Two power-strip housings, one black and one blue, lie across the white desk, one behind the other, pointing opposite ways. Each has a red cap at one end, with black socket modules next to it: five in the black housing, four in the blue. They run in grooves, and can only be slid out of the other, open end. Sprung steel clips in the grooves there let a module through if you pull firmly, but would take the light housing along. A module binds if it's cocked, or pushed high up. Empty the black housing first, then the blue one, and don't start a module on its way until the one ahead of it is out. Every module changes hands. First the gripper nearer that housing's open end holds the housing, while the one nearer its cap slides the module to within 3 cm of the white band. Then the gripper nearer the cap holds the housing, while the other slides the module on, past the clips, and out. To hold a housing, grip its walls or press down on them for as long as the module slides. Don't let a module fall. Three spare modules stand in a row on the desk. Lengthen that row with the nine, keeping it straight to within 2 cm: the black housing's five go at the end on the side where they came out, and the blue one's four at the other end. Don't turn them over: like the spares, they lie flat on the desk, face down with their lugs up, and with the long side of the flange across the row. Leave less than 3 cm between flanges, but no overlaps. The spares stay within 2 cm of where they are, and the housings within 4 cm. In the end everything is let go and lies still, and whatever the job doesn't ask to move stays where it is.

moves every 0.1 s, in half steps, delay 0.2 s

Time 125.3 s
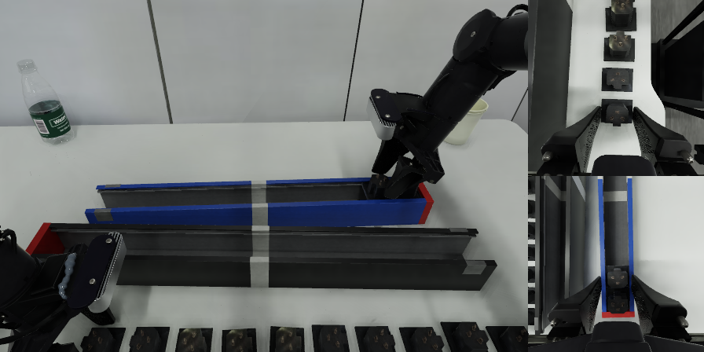C540 R548596357465594498500502600048 L454607302533594498498498400052

R490484506 L507434512
R490484506 L510416538
R493488502 L510410555498498501500
R496494499 L509424581497498503500
R497496497 L508440600496496505500
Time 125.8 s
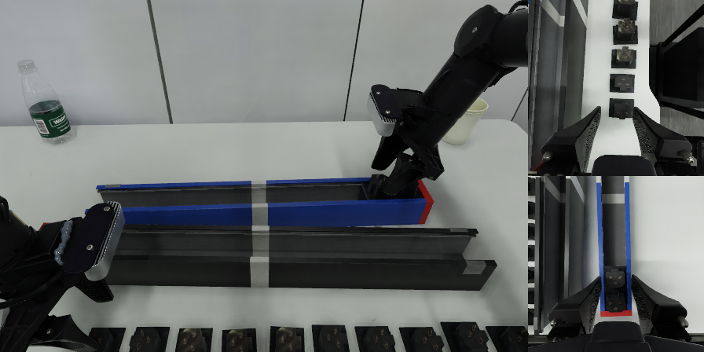C540 R548594358464593499500501600048 L455597307533595498499499400052

R497498497 L507470612496496505530
R497498497 L507490618496496505530
R497498497 L506504622495496505517
R497498497 L505508624495496505500
R497498497 L504516615496496505500
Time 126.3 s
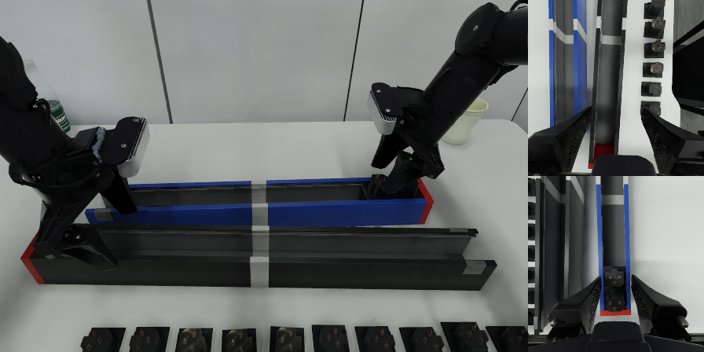C540 R548594358464593500500500600048 L458587329530595499499499400081

L504524605497496503500
L502528582497496503500
L501528565
L498520537
L497514520
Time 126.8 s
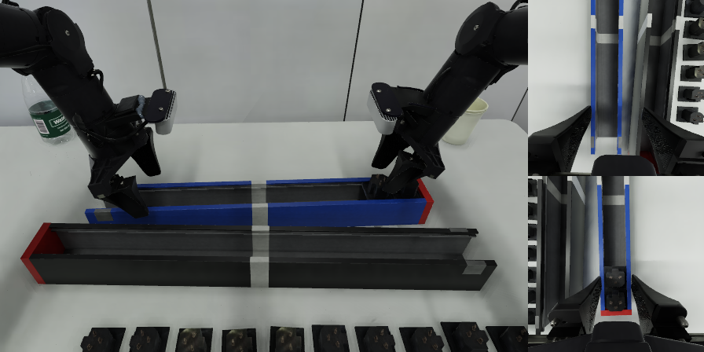C540 R548594358464593499499501600048 L459591352528596498501498400082

L496508507
L497504503
L495502503
L496502501
L496502501
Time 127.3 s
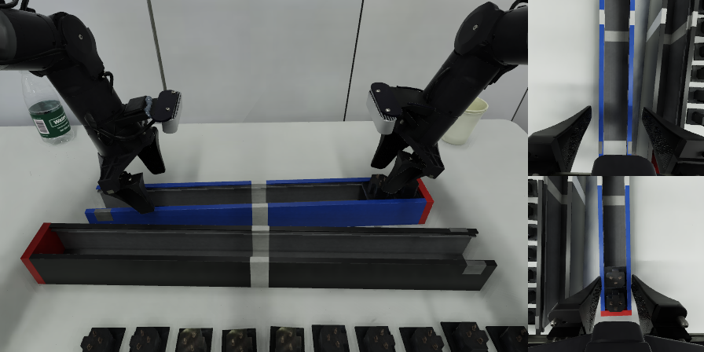C540 R547594358464593499499501600048 L460594355528596498501498400082

L496502501
L496502501
L498502501
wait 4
R498506499 L498510501
R496510499498500499500 L495522503
R494520498 L495538503
R494528498496500499500 L495550503
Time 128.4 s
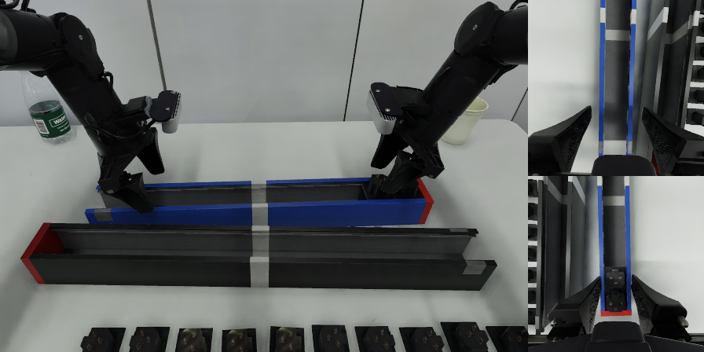C540 R547594358464593499499501600048 L459594355528596497502497400082

R496530499 L497548503
R500532500494500498500 L499538502502498499500
R500528500494500498473 L503520503502498499469
R502522501496500499473 L505510504502498499469
R501518502498500499485 L505504504503500497483
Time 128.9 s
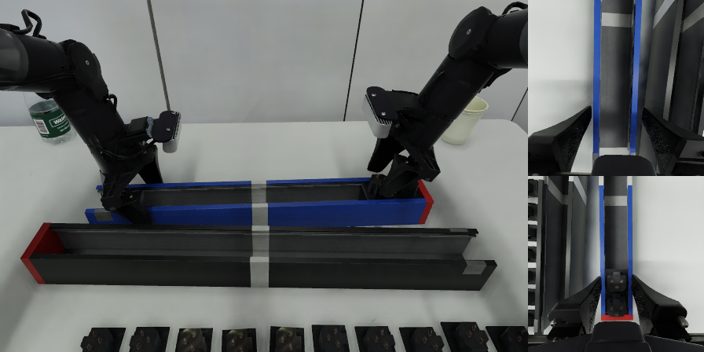C540 R546595357464593497498502600042 L458602355526596496502495400075

R502516501498500499490 L503504503503500497490
R502516501498500499490 L504504501502500499490
R502516501498500499490 L506504502502500499490
R492516500 L506500502
R479516500 L504496501
R447514498 L503496503
R420514497 L503494503
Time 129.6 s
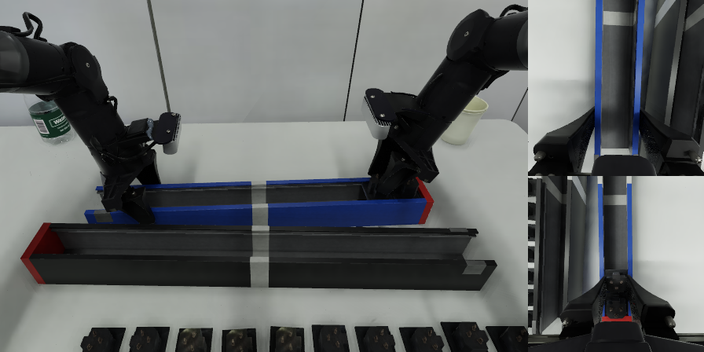C540 R546596357464593497498502600032 L458602355526596496503495400062

R398514495 L503494503
R387514496 L503494505
R383514495 L503494505
R385514495 L505494505
R393514495 L505494505
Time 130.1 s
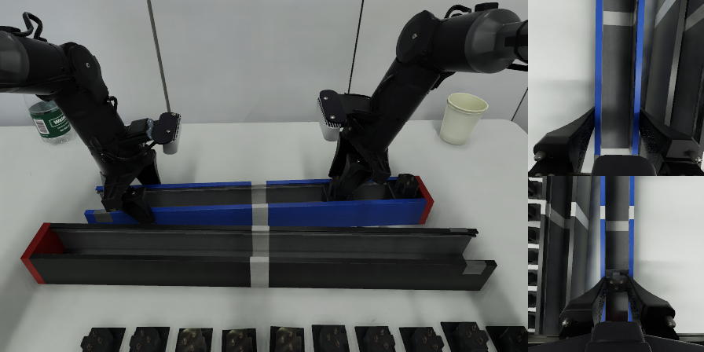C540 R528596356464593496496503600032 L458602355526596496503495400062

R401514498 L503494505
R416516497 L503494505
R428514497 L503496505
R451514499 L505494505
R469516500 L503494505
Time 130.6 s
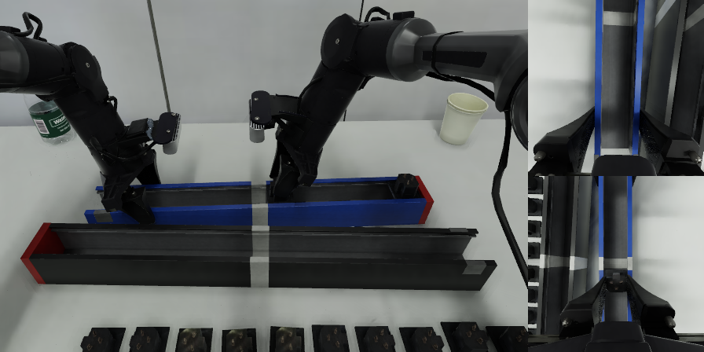C540 R505596355463593497497502600032 L458602355526596496503495400062

R487516501499502496540 L503494505
R500514500499502496540 L503494505
R506512502499502496540 L505494505503500497521
R505506504499502496520 L505494505503500497521
R516504502499502496507 L505482505503500497514
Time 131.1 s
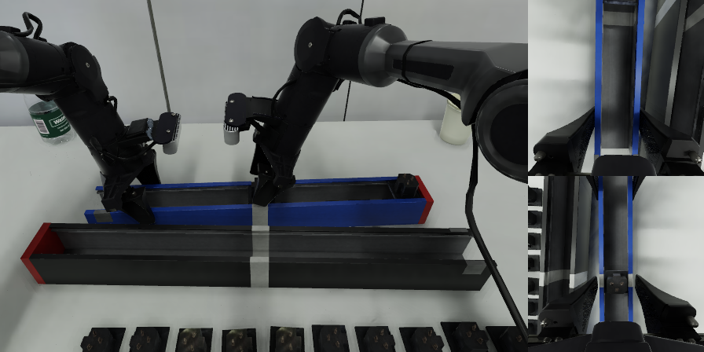C540 R499596355464593497497503600068 L458602355526596496503495400065

R528502504 L505472504
R559504504500502494500 L515456504
R585502507502500492500 L524442503504500495500
R621500513504500493500 L553442502505500495500
R643498517506500493500 L581448501505500495500
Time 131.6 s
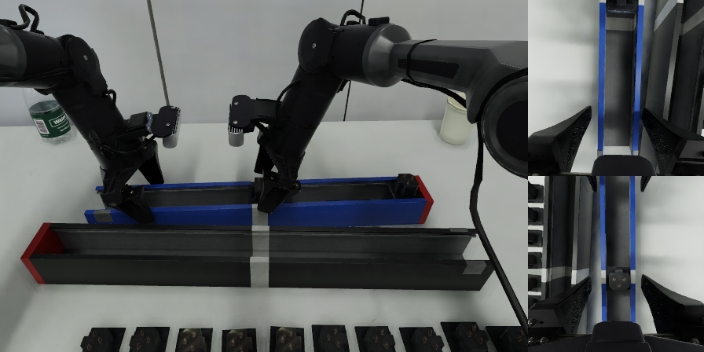C540 R503597354465594495497505600082 L458599356527596497503496400082

R657500518506502493500 L612466500504500495500
R659500519508502494500 L626480502502500494500
R657500516508500494500 L631494501501500496466
R655500516508500494500 L631502501501500496466
R637500513506500493500 L618504499501500498480
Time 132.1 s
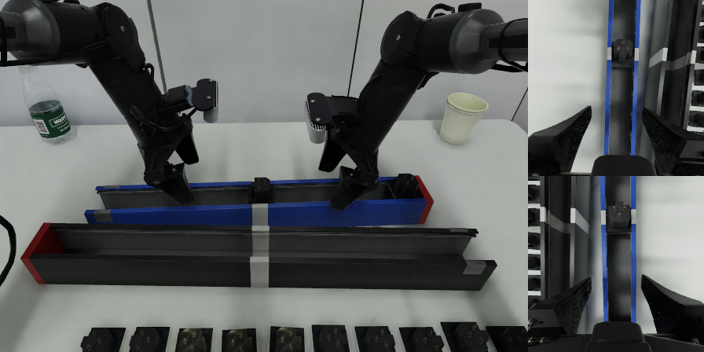C540 R530596355468594495498504600082 L476591358530595501503500400075

R622502511504500493500 L608502501
R586502505504498493500 L577502498
R560502500502498494500 L554502498
R535502495 L528502497
R519502493 L513502497
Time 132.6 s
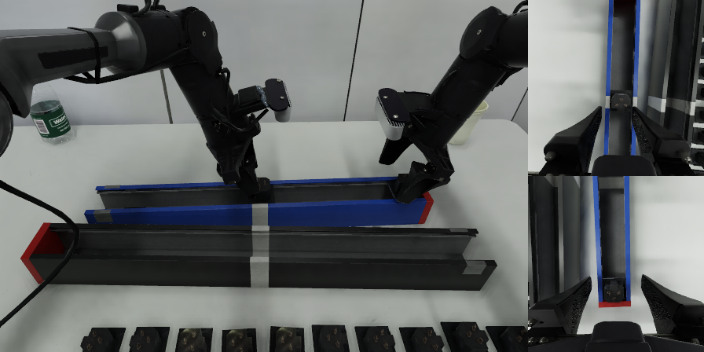C540 R554596359469595500499500600082 L498591359532595502503501400049

R514502494 L505502495
R512502493 L503502497
R512502493 L505502495
R512502493 L505502495
R512502493 L505500497
R512502493 L505500497
R512502495 L504502495
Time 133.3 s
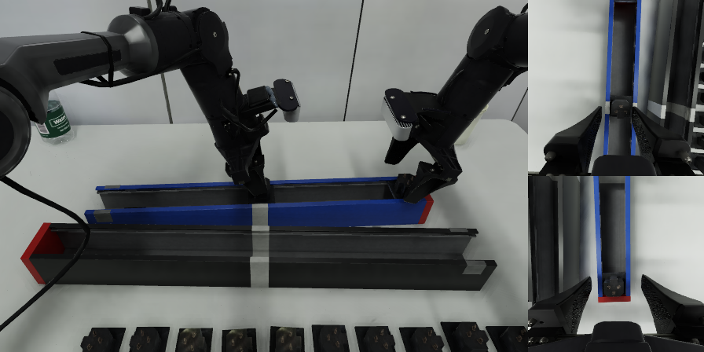C540 R555596359470595500498500600082 L500592359531595502504501400049

R507500498 L504502495
L504502495
L504502495
L504502495
R502510501 L506506493
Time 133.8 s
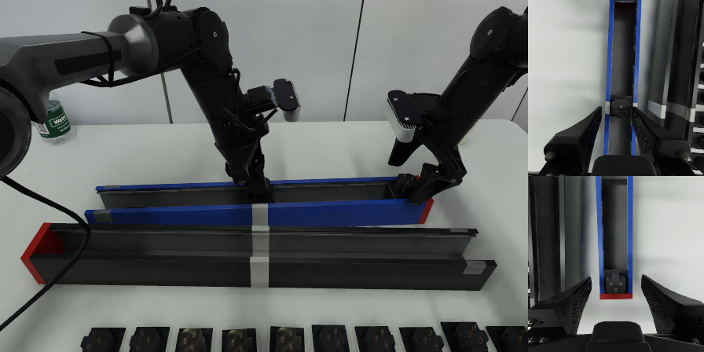C540 R557596358471596499498500600082 L500592359531595502504501400049

R502520501 L507512491499502504500
R502536501498500499500 L509520490498502506500
R501550504498500499500 L510528486498500508500
R500550506 L509526490498500508500
R500548506496500501500 L507520491498500508500
R498532506498502501469 L504514495498500506473
R498520506499502502469 L505506497499500502473
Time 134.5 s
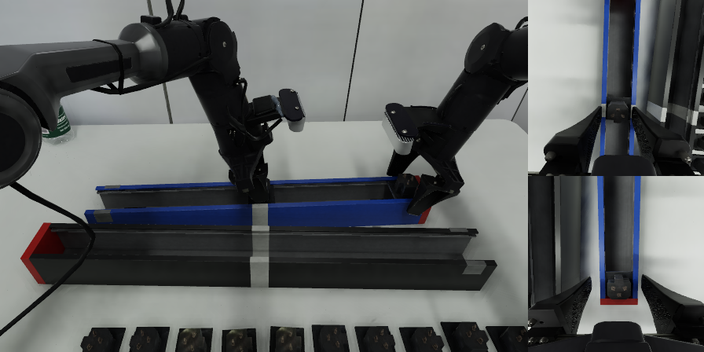C540 R557601357471596497497502600082 L500595358528596501504500400049

R498510508502502501482 L505500497500502500486
R496510505499502502490 L504500499500502500490
R496510505499502502490 L504500499500502500490
R496510505499502502490 L504500499500502500490
R496506505 L494500500
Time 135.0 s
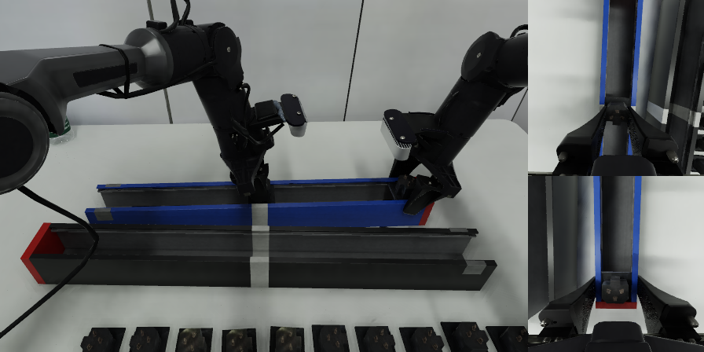C540 R557603357472596496497503600062 L500596358526596500504499400032

R498502506 L482500499
R499502504 L451500497
R499502504 L423502493
R498502506 L395502496
R499502504 L383500495
